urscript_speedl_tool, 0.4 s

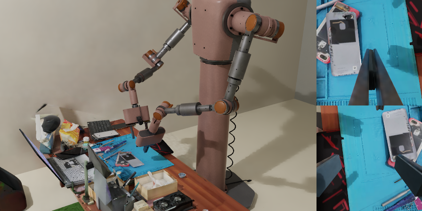R -101 858 1864, 18 91 -38, -90 0 -43, 78. L -69 890 1746, -24 86 45, 88 0 47, 0. Camera 964, 0 34 94, 100 0 0

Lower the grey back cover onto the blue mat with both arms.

speedl(in_tool([0.000, 0.000, 0.000, 0.00, 0.00, 0.00]), a=5) # right
rq_move(0) # right
speedl(in_tool([-0.016, -0.028, 0.010, 0.06, -0.01, -0.03]), a=5) # left
rq_move(62) # left
